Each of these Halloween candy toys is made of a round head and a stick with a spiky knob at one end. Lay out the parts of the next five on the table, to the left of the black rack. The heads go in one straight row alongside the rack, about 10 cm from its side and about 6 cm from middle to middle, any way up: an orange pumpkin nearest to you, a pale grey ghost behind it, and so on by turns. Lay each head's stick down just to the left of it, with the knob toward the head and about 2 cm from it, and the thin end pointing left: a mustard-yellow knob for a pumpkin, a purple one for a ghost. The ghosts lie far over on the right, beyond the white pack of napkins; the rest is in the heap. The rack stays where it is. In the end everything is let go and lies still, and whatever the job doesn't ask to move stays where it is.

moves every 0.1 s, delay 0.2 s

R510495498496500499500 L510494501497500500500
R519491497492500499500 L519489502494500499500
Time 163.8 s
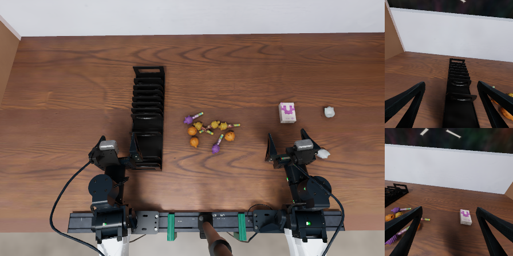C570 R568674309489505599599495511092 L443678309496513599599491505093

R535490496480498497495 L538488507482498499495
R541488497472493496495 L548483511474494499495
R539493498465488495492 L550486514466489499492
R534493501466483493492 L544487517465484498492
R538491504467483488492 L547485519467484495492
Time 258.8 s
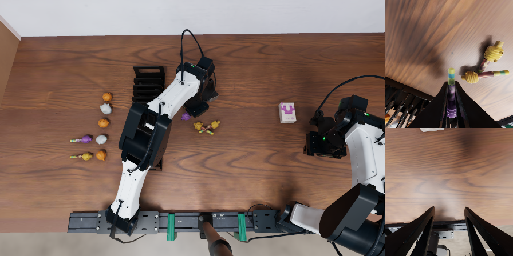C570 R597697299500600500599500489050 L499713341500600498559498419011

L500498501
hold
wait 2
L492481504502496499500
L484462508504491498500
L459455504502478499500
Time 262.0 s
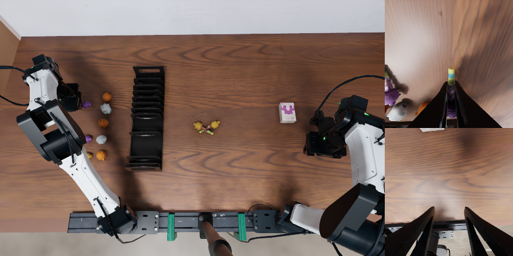C570 R597697299500600500599500489050 L389717351498600506499494600011

L505521495495501498500
L505521495495501498500
L504518495495501499500
L503512496497501499500
L500504498
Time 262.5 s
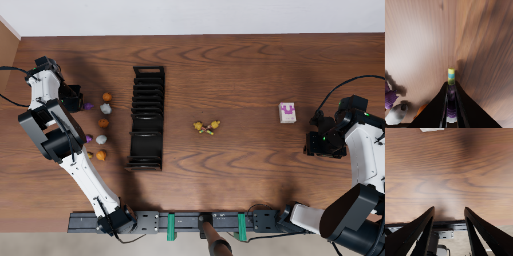C570 R597697299500600500599500489050 L390721350500600503499497600011

hold
hold
hold
L499500500500500500519
L499499500500500500519
L499499500500500500511
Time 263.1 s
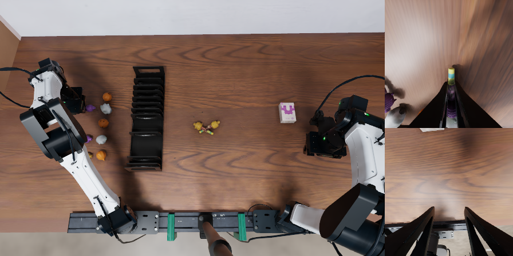C570 R597697299500600500599500489050 L390723349501600501499499600015

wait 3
L498487504502500502500
L496474508504500503500
L496466508504500503500
L495459508505500503500
L514450500504501501500
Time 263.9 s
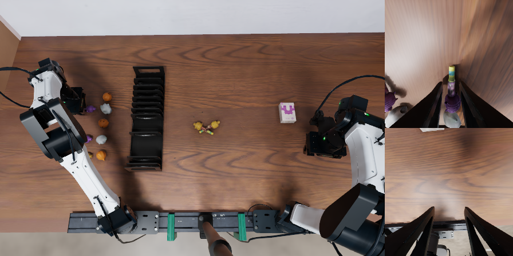C570 R597697299500600500599500489050 L390722349501600500499500600030

L532442492502503500500
L553438495505506501500
L568442500509508502500
L578455496508508501500
L581464491506508499500
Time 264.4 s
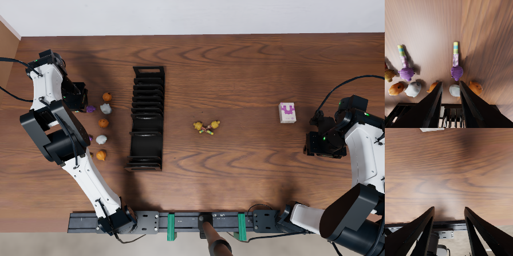C570 R597697299500600500599500489050 L401708346501600498505501600030

L581470488505508498505
L581472488505508497505
L583475488506508496500
L584476488506508495500
L584479486505508495500
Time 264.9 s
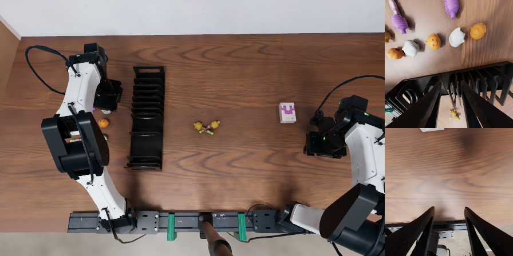C570 R597697299500600500599500489050 L434698342500600500523500597034

L584481486505508495500
L586484489505507494505
L588485493505507494505
L587488493505505493500
L588490494505504493500
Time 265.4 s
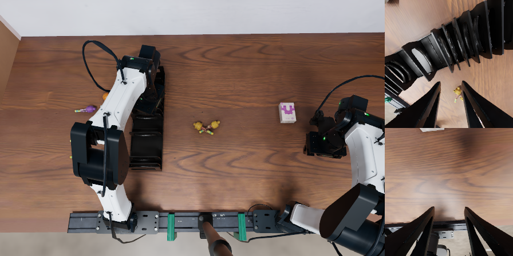C570 R597697299500600500599500489050 L469694337501600503541497591038

L577506494503502494500
L568518495502501494500
L539532494499499496500
L516540492496498498500
L502534491495497499500
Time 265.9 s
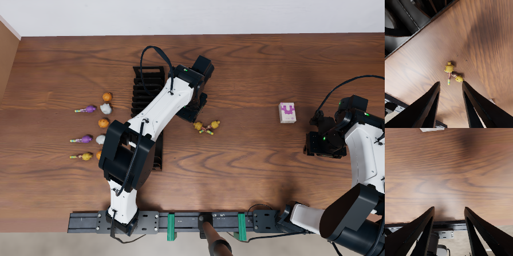C570 R597697299500600500599500489050 L501698334506600507552491585039

L499527491495497500500
L501512494498498498500
L502504495499498498500
L502501495498498498500
L503500496499498498500
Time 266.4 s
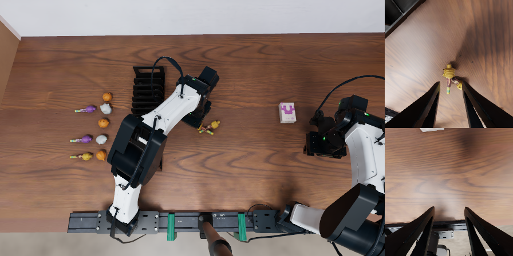C570 R597697299500600500599500489050 L503709332505600505552493585039

L503500496
L502500496
L502499497
L502498498
L502497499
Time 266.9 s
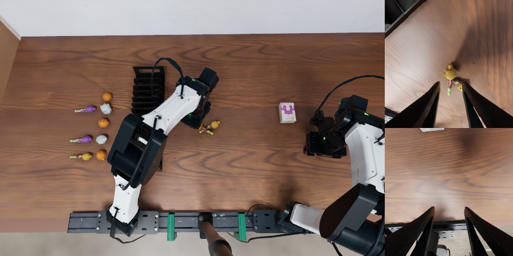C570 R597697299500600500599500489050 L503710332505600504550494586039

L501497500
L501497500
L501496501
L500497501
L500497501
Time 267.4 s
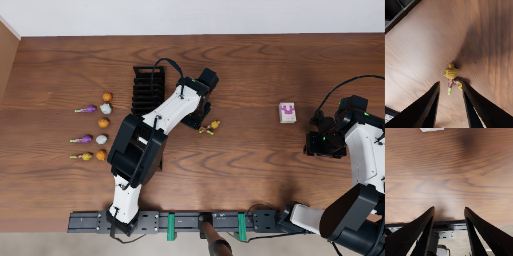C570 R597697299500600500599500489050 L503710331506600503550494587039

L500497500
L504507500501503500500
L507517499501506500500
L505529499500506500500
L504539497498505502500
L500539495496504503500
L498536493495503504500
L497525493496503503500
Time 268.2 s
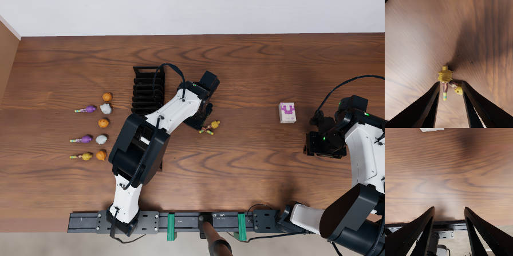C570 R597697299500600500599500489050 L505715333509599508551489585039

L499517495497503502500
L498515495497503502500
L499514495497503502500
L499514495497503503495
L499514496497502503495
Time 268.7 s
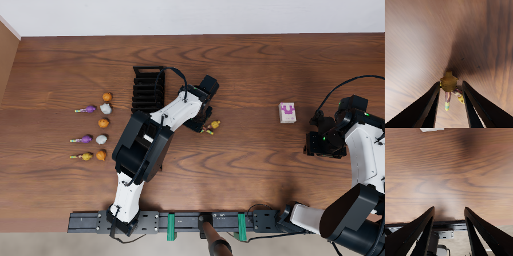C570 R597697299500600500599500489050 L505719333508599507552490585039

L499512497497502502492
L499507498498501501492
L500501500500501500492
L500499501500500500492
L500500501500500500492
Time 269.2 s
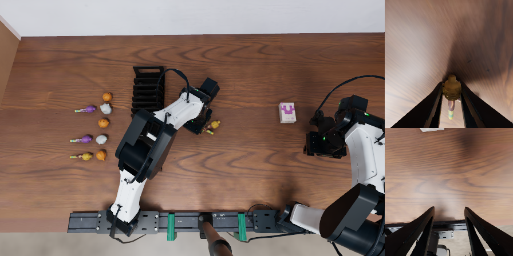C570 R597697299500600500599500489050 L505723331506600504554493584027

L500499501500500500495
L500499501500500500495
L500487507502499499506
L500475513504498498500
L500465513504498497500
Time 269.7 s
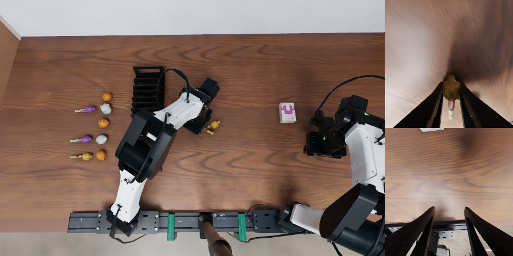C570 R597697299500600500599500489050 L505723331506600504554493584026

L500458511505499497500
L495451510506502497500
L491445511507505496500
L494464508506506497500
L498486503504505498500
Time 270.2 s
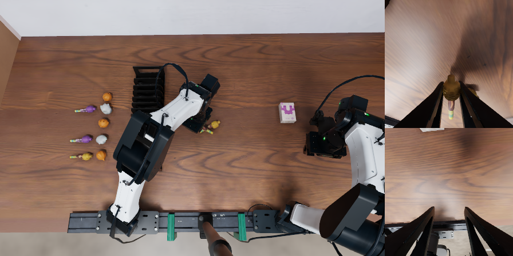C570 R597697299500600500599500489050 L503716330505600501555497583026

L500496501502503499500
L499497499
L499496499
L499496499
L499497500
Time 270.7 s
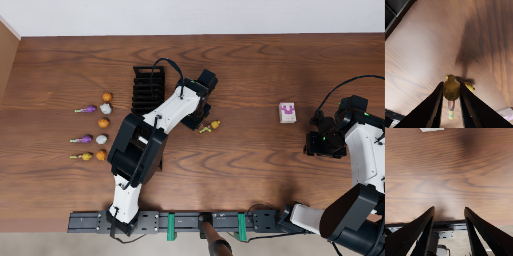C570 R597697299500600500599500489050 L502712331506600503559494580026

L499496500
L499496499
L500496500
L500495501
L501494502
L501495501
L501497501
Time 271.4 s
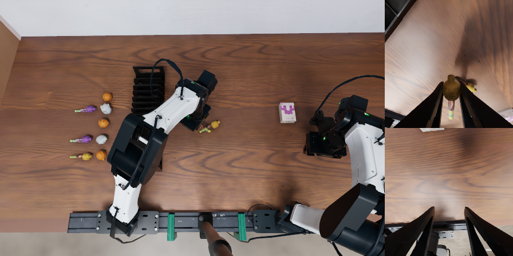C570 R597697299500600500599500489050 L502712330506600503559495580026

hold
hold
hold
L493482504502503499500
L485463508504505499500
L461457504503518500500
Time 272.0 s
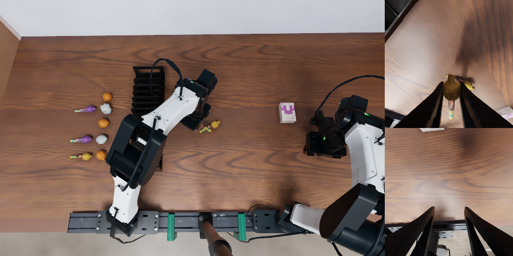C570 R597697299500600500599500489050 L502711331506600504560493580026

L442459501501529501500
L431468502502542502500
L429479499501551503500
L432490498501557503500
L435495498501560502500
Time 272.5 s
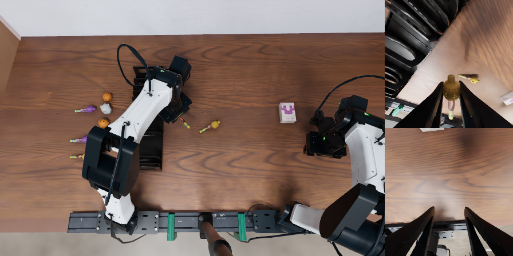C570 R597697299500600500599500489050 L483696331507600504578492562026

L437498503501562502500
L439499508502563502500
L441501508502563501500
L441503508502563501500
L440507508502563501500
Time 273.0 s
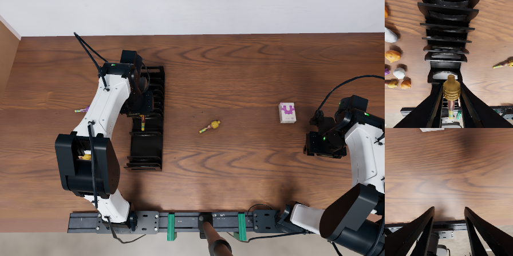C570 R597697299500600500599500489050 L455693332507600501600493501026

L439511507501563501500
L436515510502563502500
L432517514503563502500
L427524512503563503500
L423529509502562503500
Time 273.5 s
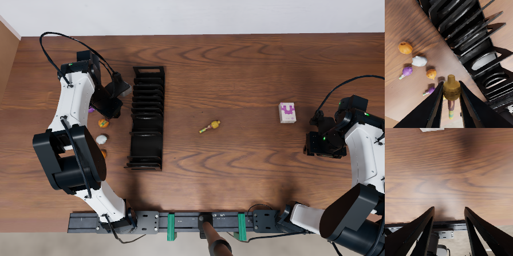C570 R597697299500600500599500489050 L430695333508600500576494435026

L426541506500558503500
L430550506500554502500
L456555498497539500500
L478555490495525498500
L497541492495515498500
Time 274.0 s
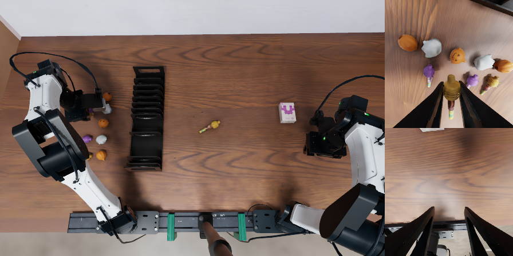C570 R597697299500600500599500489050 L401709336507600499521498402026

L507533492494509497500
L506524494495505498500
L504519495495503498500
L502517495495502498500
L502516495495501498500
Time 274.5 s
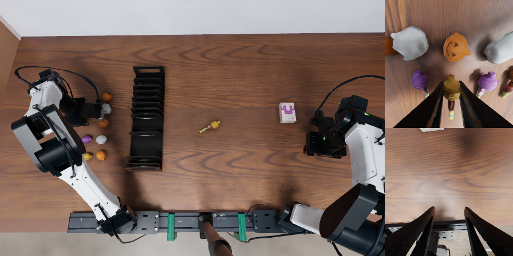C570 R597697299500600500599500489050 L398718335507600498504497400026

L502516495496501499500
L502515496496501499500
L502512496496500499500
L502508497
L500503500
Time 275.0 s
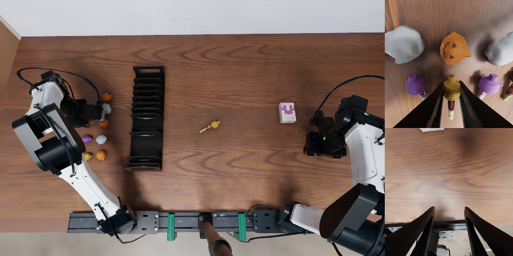C570 R597697299500600500599500489050 L399721334508600495503495400026

hold
hold
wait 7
L500499502501500500518
L500499502501500500518
L500499501500500500510
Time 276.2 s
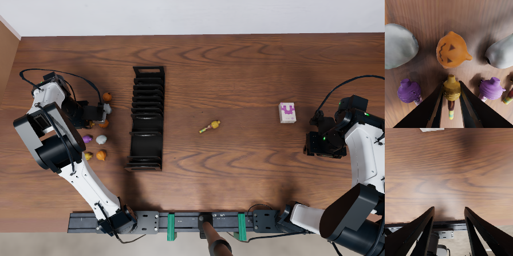C570 R597697299500600500599500489050 L399722333508599493503493400029

hold
hold
L499499502
L497487505503500501500
L495476509504500502500
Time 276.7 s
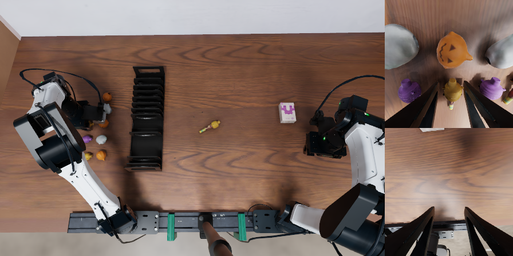C570 R597697299500600500599500489050 L399722334508599494503493400043

L496469507504500502500
L497465505503500502500
L517456496501499501500
L536446491501497500500
L558444493503495502500
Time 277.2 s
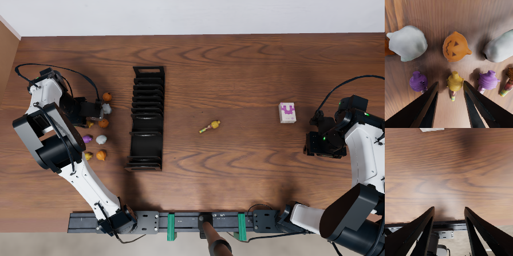C570 R597697299500600500599500489050 L399717335508599493503493400043

L572452492503492502500
L580467493503489502500
L580476494504486501500
L580480488502484501495
L579480483501482501495
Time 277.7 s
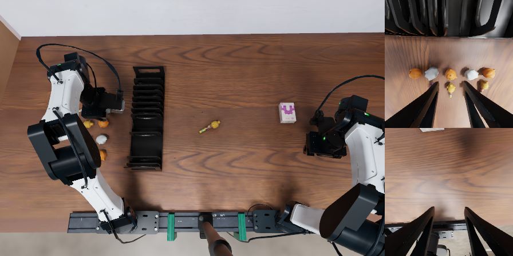C570 R597697299500600500599500489050 L424700335504600496504496400043

L580477488503481501495
L579474495506480501500
L578482494504480502500
L577487495503479502500
L577491495503480502500
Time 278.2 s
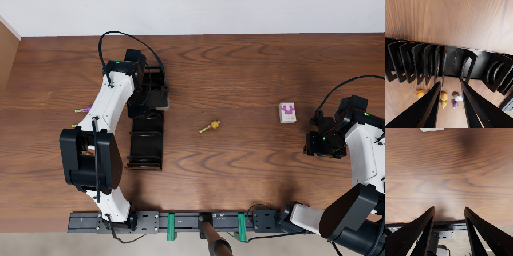C570 R597697299500600500599500489050 L461694333502600499515499401036

L576497495502480502500
L575502494501481503495
L574503496502481503495
L568512501504483501500
L561521506505485499500
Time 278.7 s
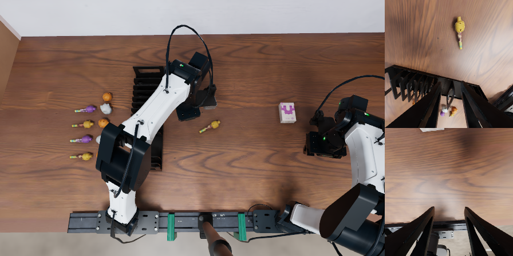C570 R597697299500600500599500489050 L497692331499600502528502404033

L529535502502487501500
L505545500500490503500
L488537498498492504500
L484531496497495505500
L487518497498496504500
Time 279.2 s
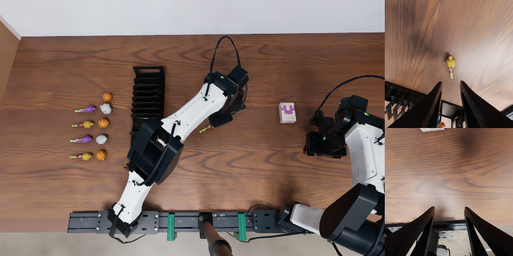C570 R597697299500600500599500489050 L518703330500600506539505408032

L488510498499497503500
L489507499499497503500
L489507499499498503500
L490506499499498503500
L490506499499498503500
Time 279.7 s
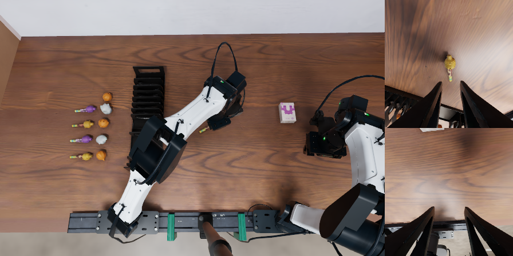C570 R597697299500600500599500489050 L517708330498600505541505409032

L491505500499498502500
L493504500
L495502501
L498500501
hold
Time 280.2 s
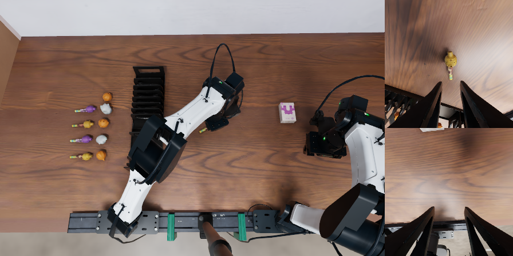C570 R597697299500600500599500489050 L514709329496600503542505409032

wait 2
L501510501
L501520501
L498532499
L496539498
L495533497497500502500
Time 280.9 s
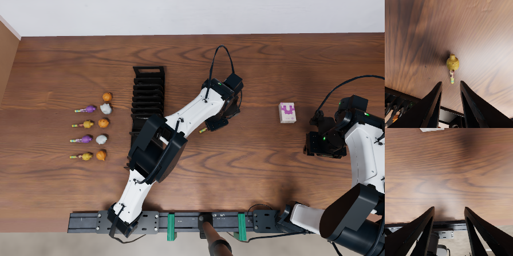C570 R597697299500600500599500489050 L515713331497600506542506410032

L496523497
L498510498
L500504499
L499503498
L500502499
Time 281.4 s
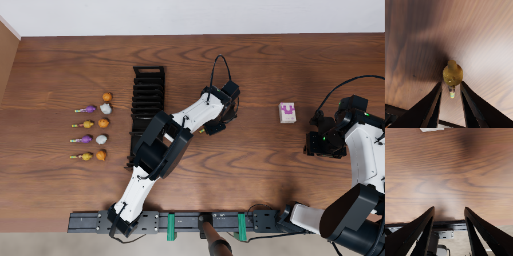C570 R597697299500600500599500489050 L514723330496600504542505410032

L499502499500500500495
L500502499500500500495
L500502498499500500492
L500500499500500500492
L500500499500500500492
L500500499500500500492
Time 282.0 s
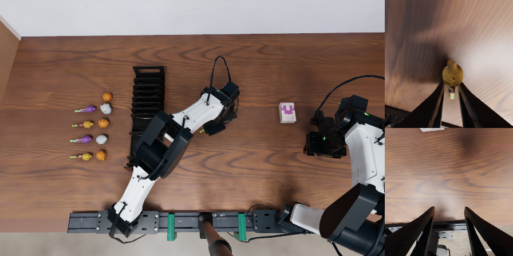C570 R597697299500600500599500489050 L514723330496600504542505410022

L500500500500500500492
L500500500500500500494
L501500500500500500495
L501500500500500500495
L501500500500500500495
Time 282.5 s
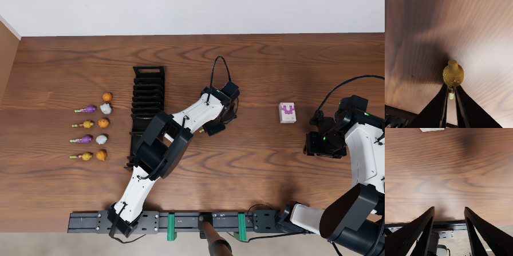C570 R597697299500600500599500489050 L513723330496600504542505410012

L504488503501500499506
L507475506503500497500
L504465509504499497500
L502456513505499496500
L498448514505499496500
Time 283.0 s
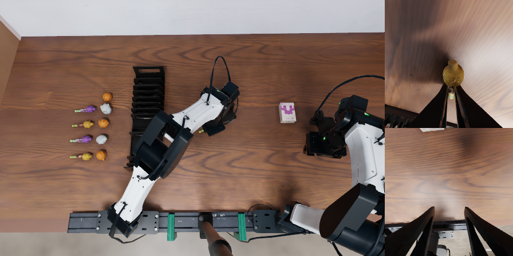C570 R597697299500600500599500489050 L513723329494600502542505410012

L496442515507500495500
L500461510506502495500
L505482503504504497500
L506492500502504498500
L504493499501504499500
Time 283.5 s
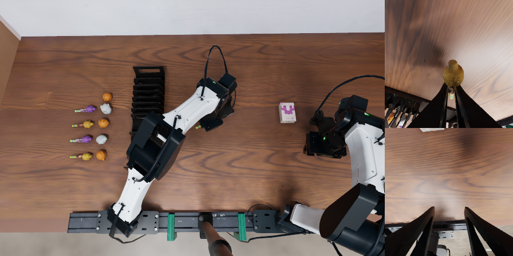C570 R597697299500600500599500489050 L510713331494600502545504411012

L504493499501504499500
L504493499501504499500
L504493499501504499500
L504493499501503499500
L504493499501503499500
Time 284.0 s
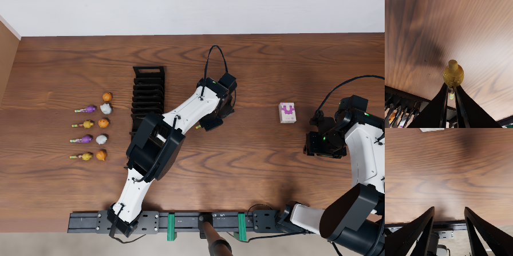C570 R597697299500600500599500489050 L510713331494600502544504410012

L503493500
L503493500
L502493501
L503493501
L503494501
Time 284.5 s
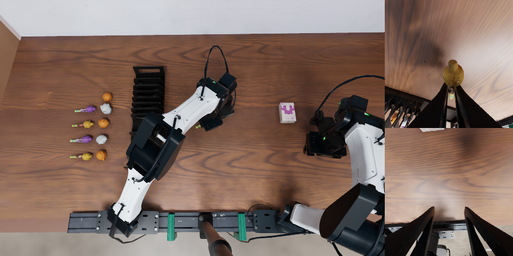C570 R597697299500600500599500489050 L510713331494600502542504409012

L502495501
L502497501
L501498501
hold
hold
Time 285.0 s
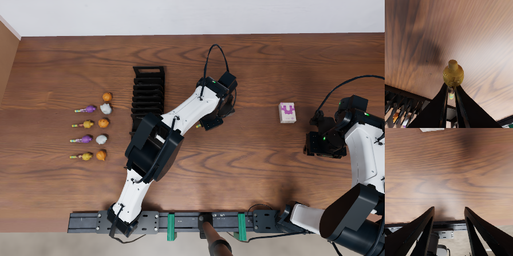C570 R597697299500600500599500489050 L510712331495600503542505409012

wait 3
L490487502
L478475503500499500500
L457466508501501500500
L439464516502502499500
L422473517500505501500
L415485512497508503500
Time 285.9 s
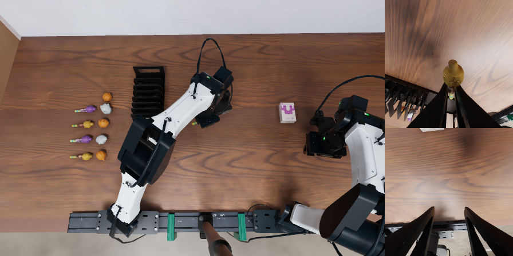C570 R597697299500600500599500489050 L504703332497600505541506409012

L415496509495512504500
L415500509495514503500
L416502514496515503500
L417503518497516502500
L419505517497517502500
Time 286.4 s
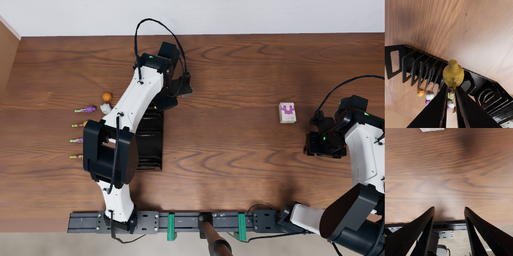C570 R597697299500600500599500489050 L471692342496600509537509408012

L420506519497517501500
L420515518495517501500
L420523517494517500500
L421529516494516499500
L422531515494516499500
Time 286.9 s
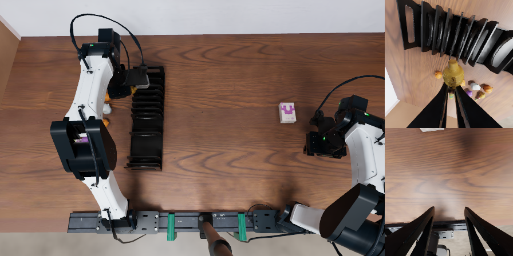C570 R597697299500600500599500489050 L436689351494599511524512404012

L425538515495515498500
L427544516495515498500
L434557517496513498500
L440567520498511499500
L464573508495509496500
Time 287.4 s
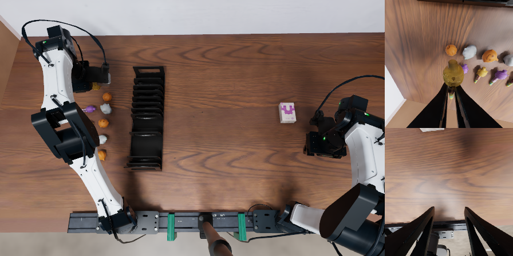C570 R597697299500600500599500489050 L403696360492599511510512401012

L483573498493506495500
L501556495494505494500
L509543497495504495500
L510537493494502494500
L508536491494501494500
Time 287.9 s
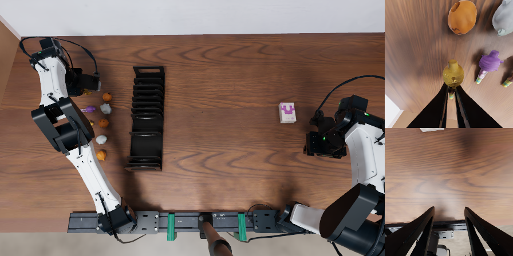C570 R597697299500600500599500489050 L390713365492599510502511401012

L507535490494501494500
L507534490494501494500
L507533489494501494500
L507533489494500494500
L506529491494500495500
